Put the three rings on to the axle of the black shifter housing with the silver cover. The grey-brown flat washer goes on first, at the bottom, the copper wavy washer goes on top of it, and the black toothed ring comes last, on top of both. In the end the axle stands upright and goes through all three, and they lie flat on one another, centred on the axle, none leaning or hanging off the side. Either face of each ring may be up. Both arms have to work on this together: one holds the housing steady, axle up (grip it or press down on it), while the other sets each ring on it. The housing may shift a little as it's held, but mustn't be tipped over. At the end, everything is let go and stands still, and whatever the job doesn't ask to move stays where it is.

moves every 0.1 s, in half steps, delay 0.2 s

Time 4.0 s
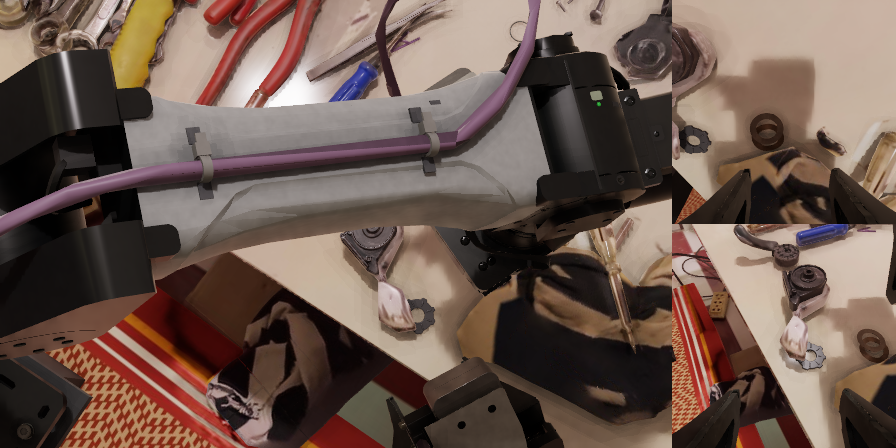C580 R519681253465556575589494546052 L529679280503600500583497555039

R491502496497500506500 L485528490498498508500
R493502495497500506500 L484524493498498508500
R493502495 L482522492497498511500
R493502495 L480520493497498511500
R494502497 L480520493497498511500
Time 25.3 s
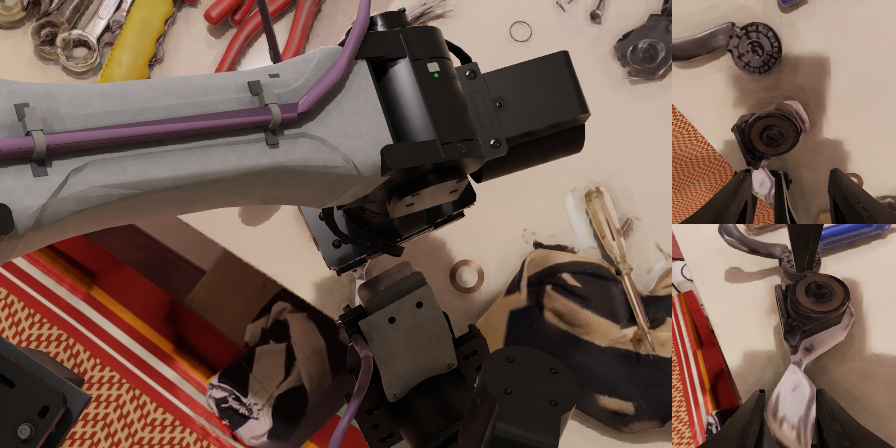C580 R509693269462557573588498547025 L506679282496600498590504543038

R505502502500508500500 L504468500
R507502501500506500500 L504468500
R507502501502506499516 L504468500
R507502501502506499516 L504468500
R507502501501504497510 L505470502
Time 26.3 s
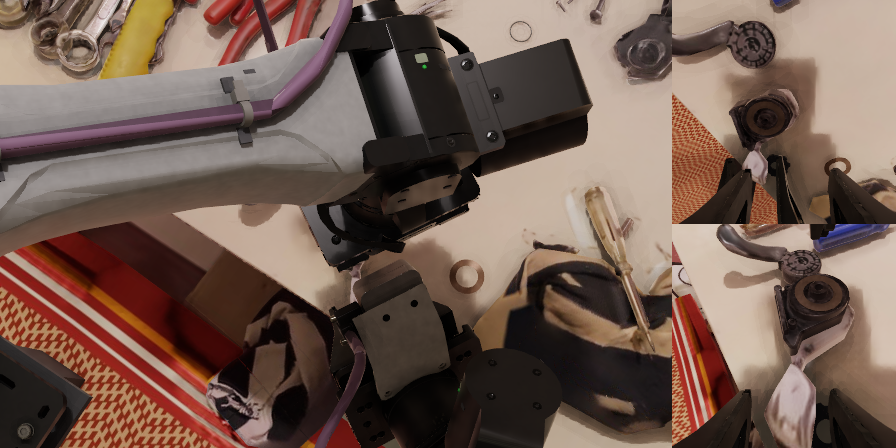C580 R508693269463556574589499545040 L507675282500600499590501543038

R511480487501504497511
R517458472502504499511
R526450449502502499507
R528460432
R515486421491492505500
R501498412486486508500 L523500487
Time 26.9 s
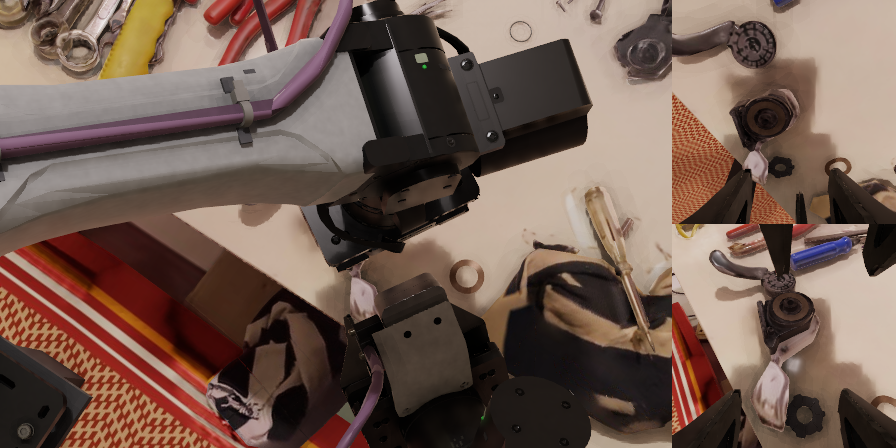C580 R514685266471554579592494539051 L507675282500600499590501543038

R499490411489482509500 L548496475499498503500
R491482439496482509500 L547498478
R483472461504478507500 L554508470498496505500
R473474476507476505500 L549514466498494508500
R487470484511484503500 L558512465498492508500
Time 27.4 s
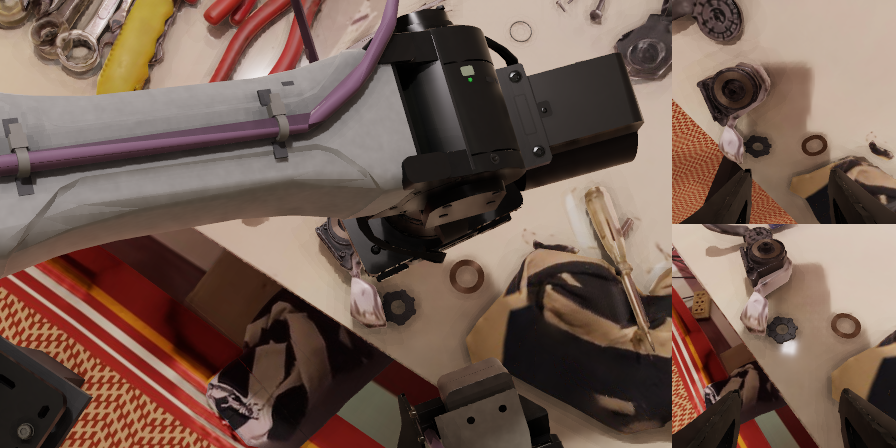C580 R521684252473560576594498535051 L514672280502600500591498542038

R494468497513488499500 L542514472498494505500
R496468505515488498500 L523532480499494507500
R497468511517490497500 L509546488498494508500
R502468515517492497500 L510550490498494508500
R503468517517494497500 L512550493498496505500
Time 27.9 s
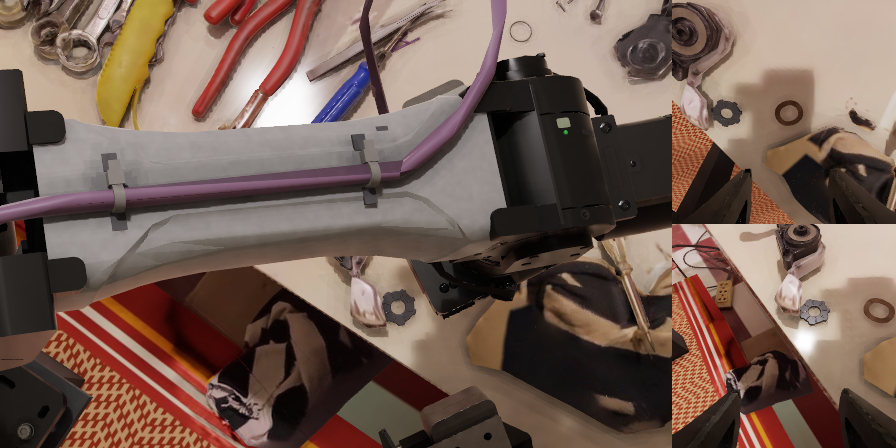C580 R518684247467561572591501541051 L523673275502600500590499543038

R505468518517494497500 L513544495
R506468519517496497500 L511542496
R506468519517496497500 L507544496
R506470519517496497500 L502548495
R506470519517496497500 L499550494
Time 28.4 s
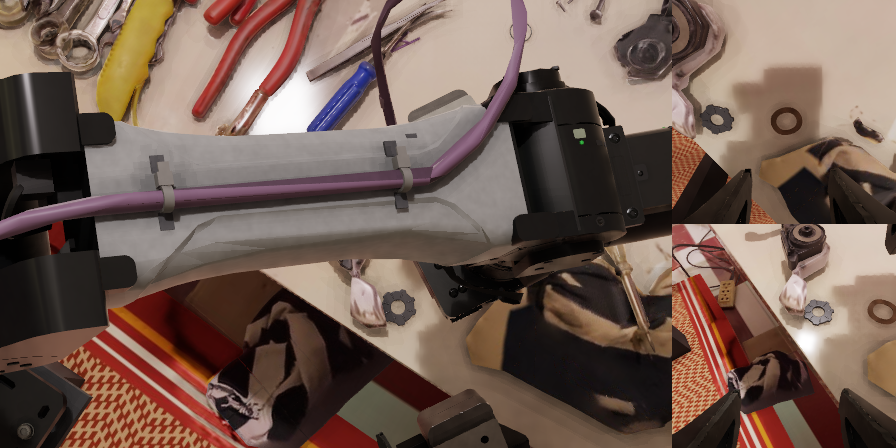C580 R518684247466561572591501542051 L525677275500600500589500545038

R506470519517496497500 L499548494
R506470519515496498500 L500546496
R506470519514496497500 L502538495
R507472517514496497500 L500534496
R506476515512498498500 L499532494
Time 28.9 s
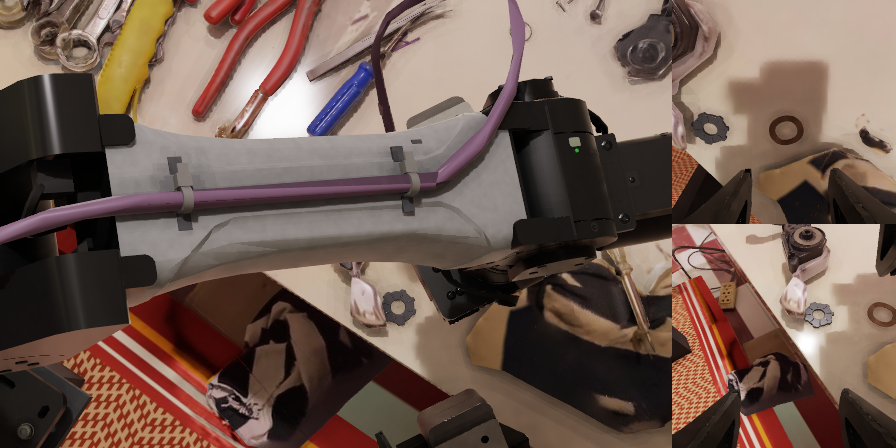C580 R518684247466560572591501542051 L525681275500600500589500545038

R506478515512498498500 L497530495
R506478515511498496500 L496530493
R505478513511498496500 L496530493
R505478513511498496500 L496530493
R505480513511498499500 L496530493
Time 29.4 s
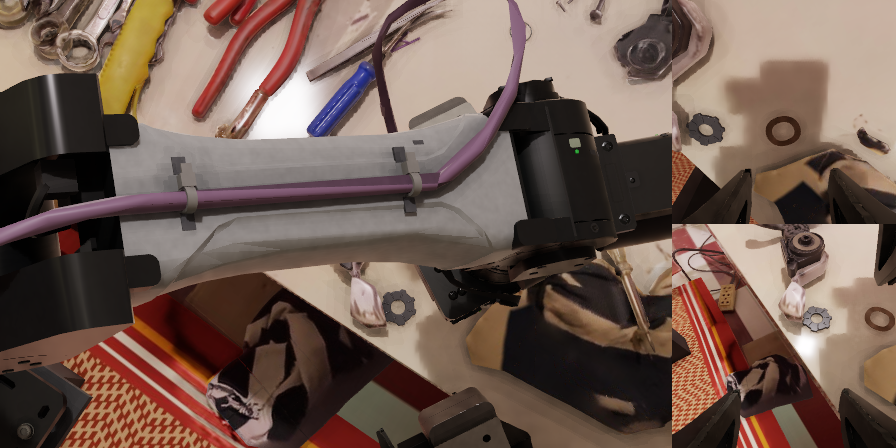C580 R518683247466559573591500542051 L525681275501600500589499545038

R505482513511498499500 L496530493
R504482511511498499500 L497526495
R505480513511498499500 L498516497
R504480511510498497500 L500504500
R504482511510498497500
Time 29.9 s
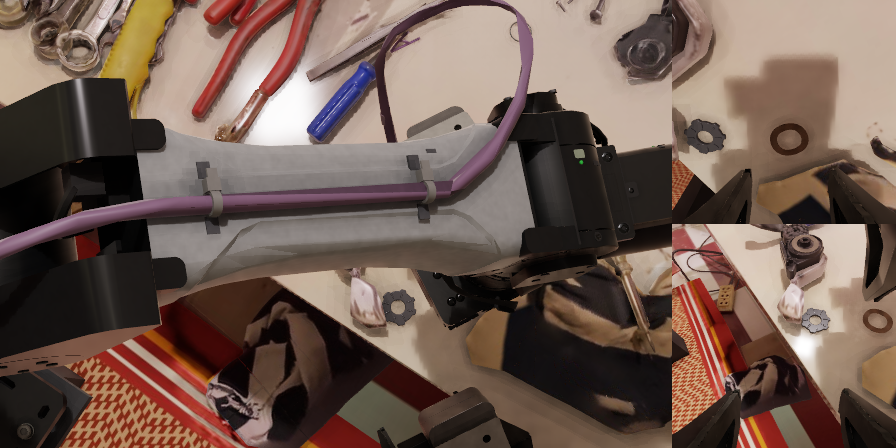C580 R518683247466559573591500542051 L524684274498600499589502545038

R504482511510498497500
R504482511509498500500
R504482511509498500500
R504482511509498500500
R504482511510498497500
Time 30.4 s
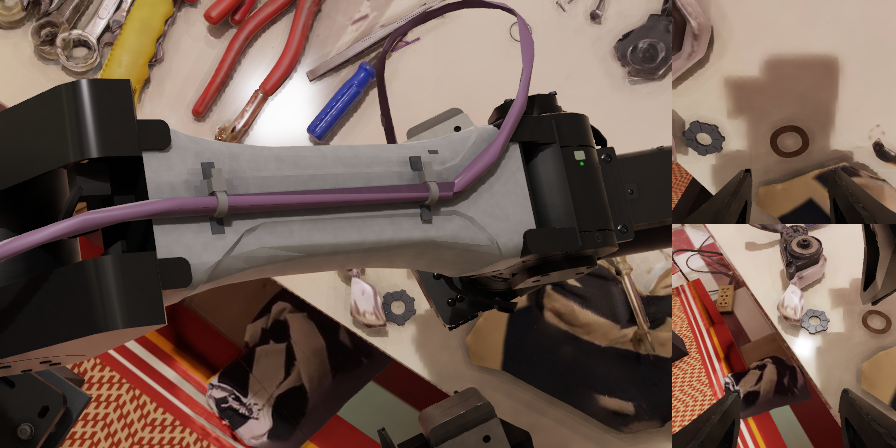C580 R518683247466559573591500543051 L524685274498600499589502545038

R504480511510498497500
R504482511510498497500
R504484511508498498500
R504484511508498498500
R506484510508498498500
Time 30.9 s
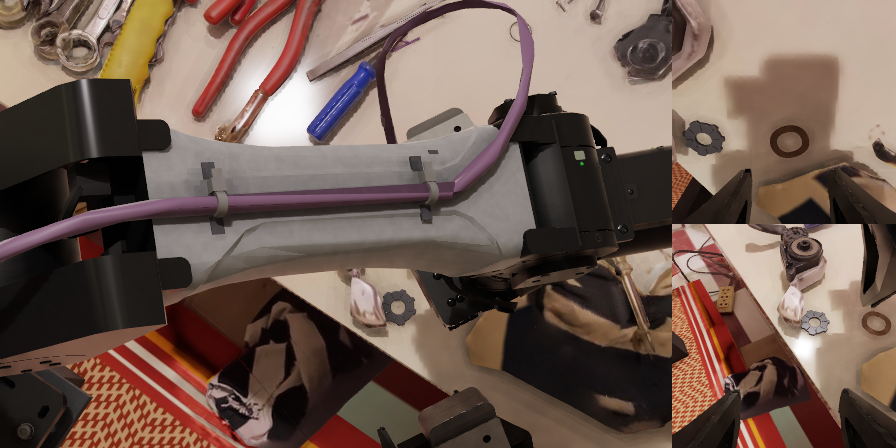C580 R518682248466558574590499543051 L524685274498600499589502545038

R506484510508498498500 L501512497
R503486510508498498500 L501524497
R503486510508498498500 L501522497
R505486509508498498500 L503524498
R503486510508498498500 L505526497
R503486510508498498500 L503526496
R505486509508498498500 L503528496
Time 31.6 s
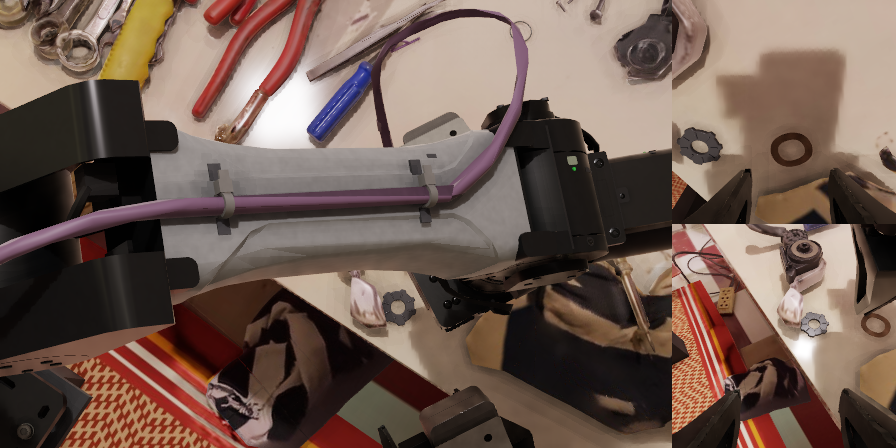C580 R518682248465558574590500543051 L524687274499600499589501545038

R505486509508498498500 L503526496
R505486509508498498500 L503524498
R505488509507498496500 L501524497
R505488509507498496500 L503524496
R505488509507498496500 L503520496
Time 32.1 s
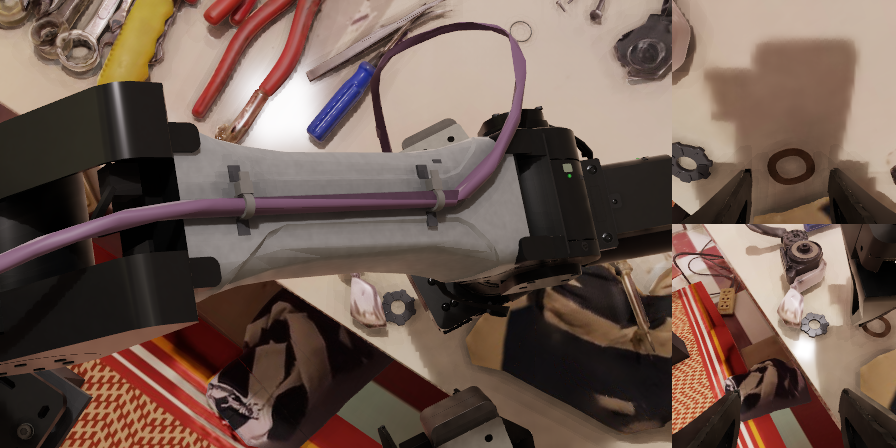C580 R518682248465558574590500543051 L524691274499600499589501546038

R505488509507498496500 L503516496
R505486509507498496500 L501512497
R505488509507498496500 L501508497
R504488507505498497500 L500508496
R502490508506498499500 L498508497
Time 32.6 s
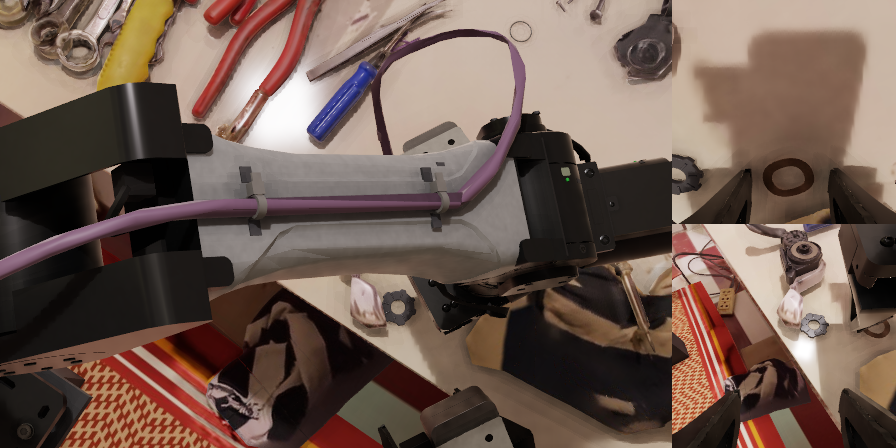C580 R518682248465558574590499543051 L525693274499600499589501546038

R502490508506498499500 L498508497
R501490506 L498508497
R501492506 L498508497
R500492504 L498508497
R500492504 L500508496
R500492504 L498506497
R502492503 L499506498
R500492504 L499506498
R502492503 L501506497
R502494503 L501506497
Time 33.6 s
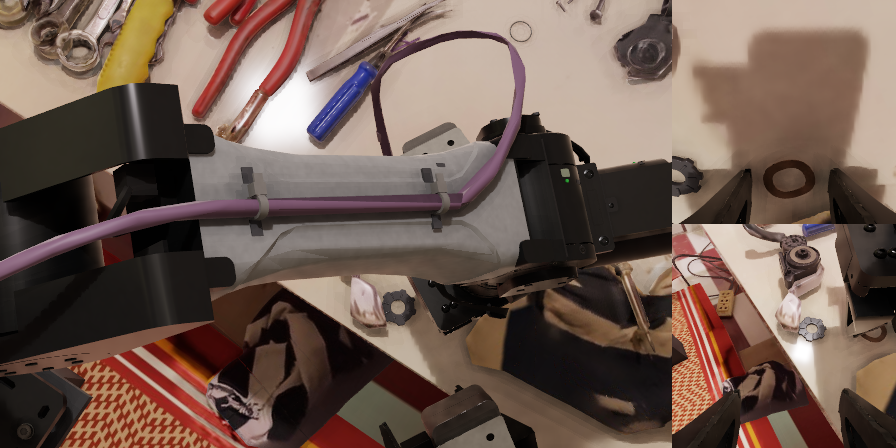C580 R518681248465557575590499543051 L525693274499600499589501546038

R502494503 L499506498
R502494503 L499506498
R502494503 L499506498
R502494503 L501506497
R502494503 L499506498
R502496503 L499506498
L499506498
L501506497
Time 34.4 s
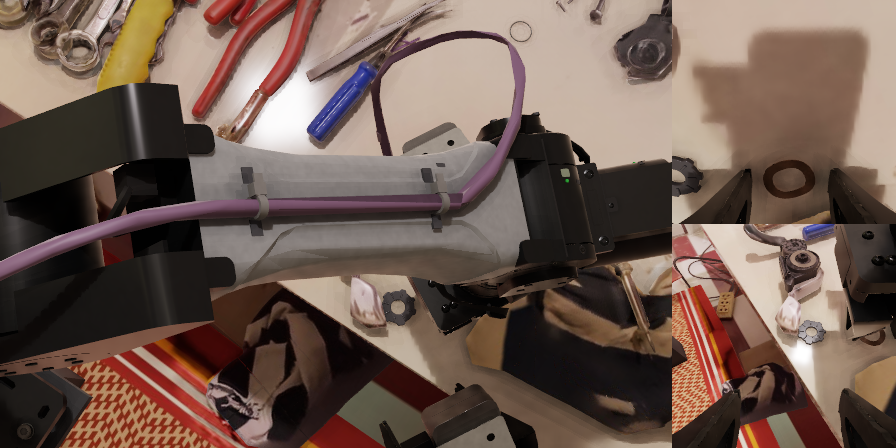C580 R518681249465556575590498544051 L525693274499600499589501546038

L499506498
L499506498
L502502499501500502495
L502500499501500502495
L500500500501500502492
L500500500501500502492
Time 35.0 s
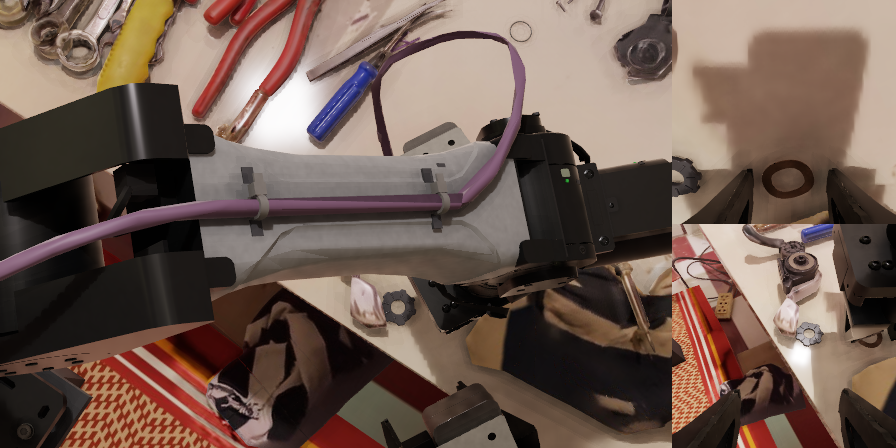C580 R518680249465556575590497544051 L525693274499600499589501546035

L500500500499500503492
L500500500499500503492
L498500501499500503492
L498500501499500503492
L498476501499500503495
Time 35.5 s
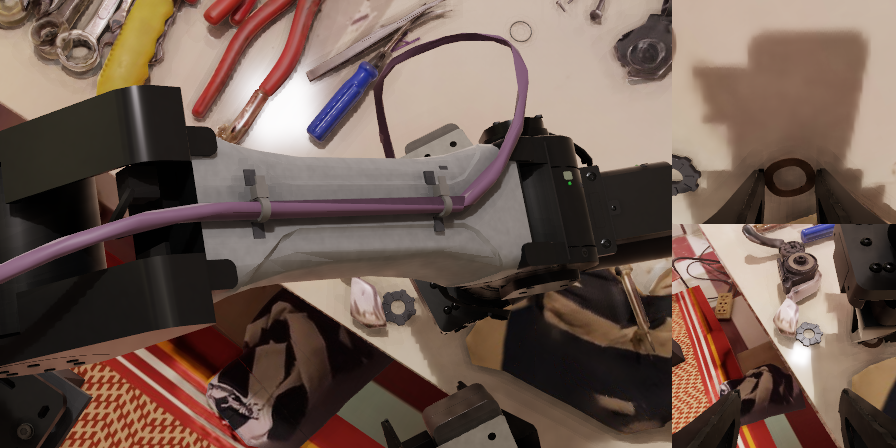C580 R518680249465556575590497544051 L525693274499600500589501545025

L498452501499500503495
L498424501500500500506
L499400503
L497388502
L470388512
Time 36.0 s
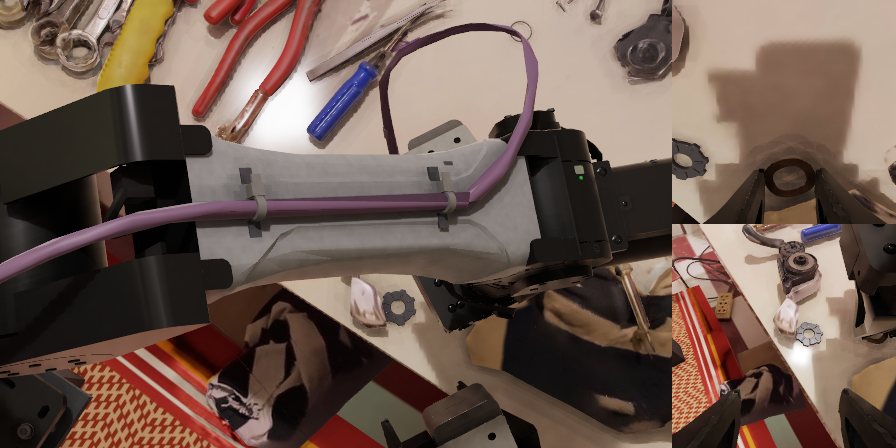C580 R518680249465556575590497544051 L525690273497600499589503545025

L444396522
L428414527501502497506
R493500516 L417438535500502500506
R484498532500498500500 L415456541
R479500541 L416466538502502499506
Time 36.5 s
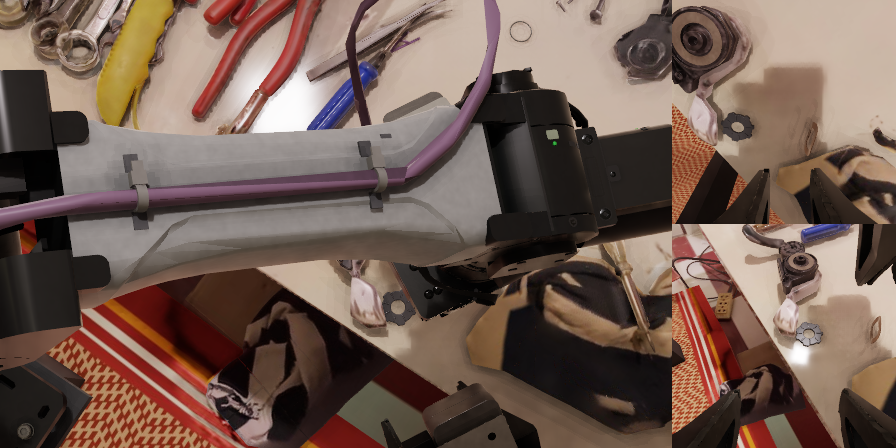C580 R518680249465556575590497544051 L519677275498600499589502545019

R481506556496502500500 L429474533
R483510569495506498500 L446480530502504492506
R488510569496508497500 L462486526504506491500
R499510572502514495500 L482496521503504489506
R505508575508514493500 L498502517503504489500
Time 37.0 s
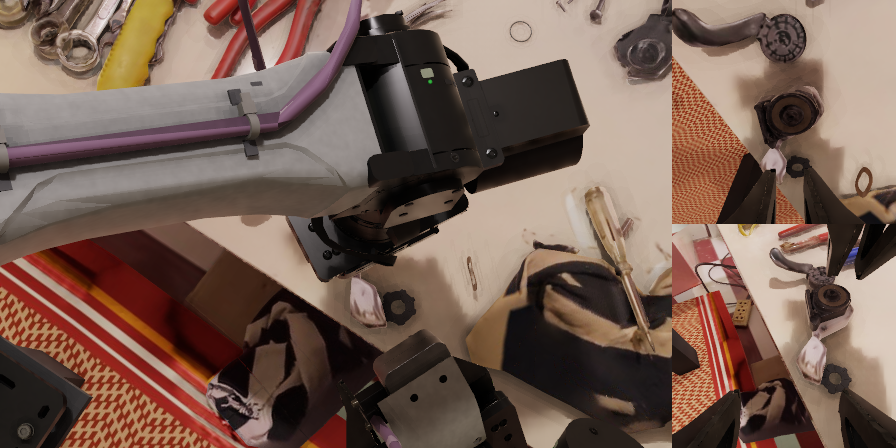C580 R509680257455556570584501554051 L503676280494600498589506546013

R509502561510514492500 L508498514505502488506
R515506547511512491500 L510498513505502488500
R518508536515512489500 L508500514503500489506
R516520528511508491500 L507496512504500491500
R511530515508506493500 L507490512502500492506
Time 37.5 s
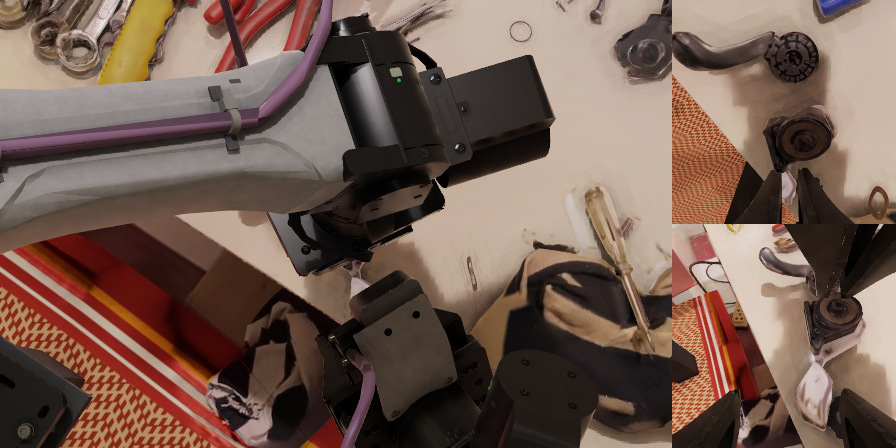C580 R507685265457558569586503552051 L501680281495600498590505544007

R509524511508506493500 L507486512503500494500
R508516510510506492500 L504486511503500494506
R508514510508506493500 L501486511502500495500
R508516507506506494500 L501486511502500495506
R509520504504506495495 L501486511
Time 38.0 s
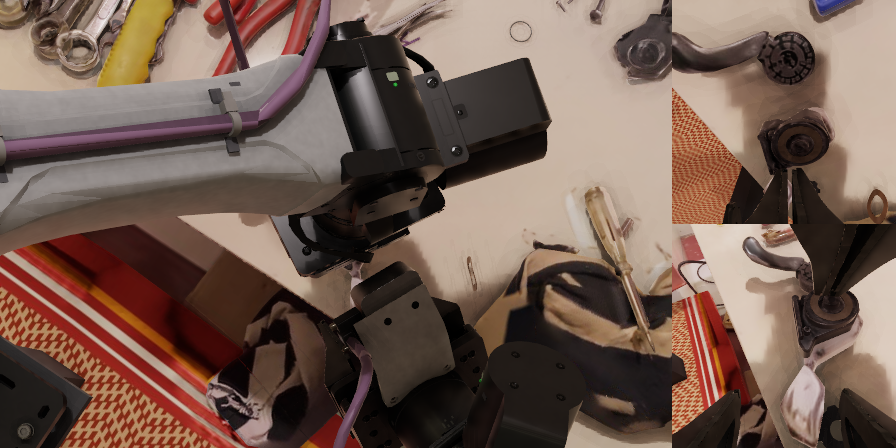C580 R507689267458557570586502551051 L502681281497600498590504544001

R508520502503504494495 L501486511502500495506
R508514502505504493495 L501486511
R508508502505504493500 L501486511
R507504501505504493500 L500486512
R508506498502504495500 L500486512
